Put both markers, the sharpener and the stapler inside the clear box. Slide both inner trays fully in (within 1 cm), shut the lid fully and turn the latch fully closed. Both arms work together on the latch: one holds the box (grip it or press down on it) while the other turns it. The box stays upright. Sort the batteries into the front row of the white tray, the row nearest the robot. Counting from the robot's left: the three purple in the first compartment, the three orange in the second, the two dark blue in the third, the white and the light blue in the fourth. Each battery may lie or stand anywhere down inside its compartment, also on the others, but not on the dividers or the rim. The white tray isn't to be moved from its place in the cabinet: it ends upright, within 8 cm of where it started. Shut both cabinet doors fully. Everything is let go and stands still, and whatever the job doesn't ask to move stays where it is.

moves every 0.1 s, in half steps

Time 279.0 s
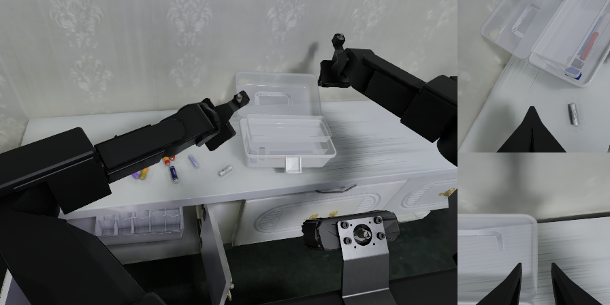C547 R589636451495581559599499511033e632586359 L514636396536560572559545433000e432601320

L570500506535518536500
L565502509537516538500e552502545
L565504509537514538500e554504544
L570508508536514534500
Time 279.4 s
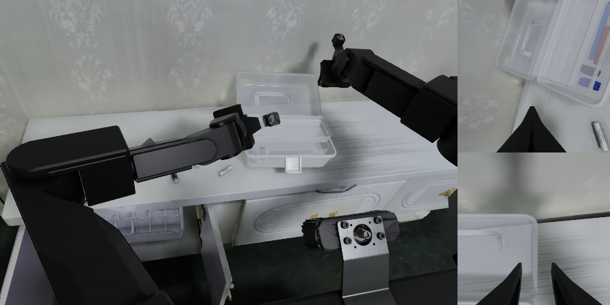C547 R589636451495581559599499511033e632586359 L526635399529545585536577447000e441601329

L564522507533514537500
L559518512533514537500
L553514521535510538500
L542506523534506534500
